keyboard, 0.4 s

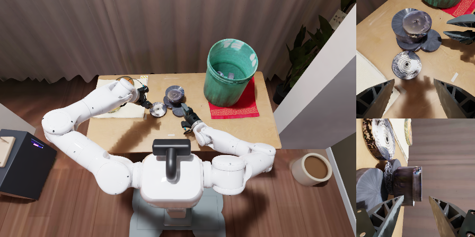R 7 1122 686, -51 13 85, -3 -99 13, 39. L -189 1038 662, 35 89 30, 65 0 -76, 58. Camera 1238, -2 88 47, 100 2 0

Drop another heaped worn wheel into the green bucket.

R> a15 f3 w19 i2 q2 j1 x1
